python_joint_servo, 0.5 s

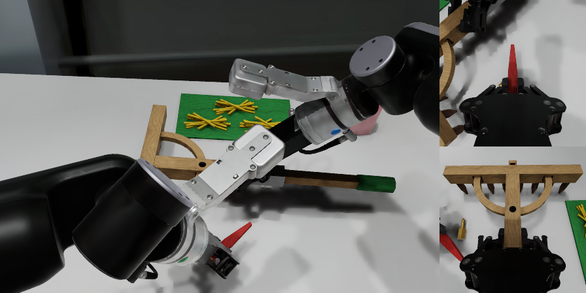R joints 68 20 -79 -46 35 10 58, 552 -21 67, 6 70 -71, 100 -9 -1, 24. L joints -53 33 79 -105 -83 53 40, 427 0 53, 44 -33 -84, -73 -68 -12, 13. Camera 89 35 577, 71 -6 -71, -3 -100 5
right.servo_j([1.179, 0.354, -1.385, -0.806, 0.609, 0.171, 1.006])
right.gripper.move(0.024)
left.servo_j([-0.927, 0.574, 1.381, -1.836, -1.452, 0.929, 0.693])
left.gripper.move(0.013)

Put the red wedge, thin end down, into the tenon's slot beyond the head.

right.gripper.move(0.000)
left.servo_j([-1.189, 0.629, 1.635, -1.886, -1.138, 0.950, 0.401])
left.gripper.move(0.000)
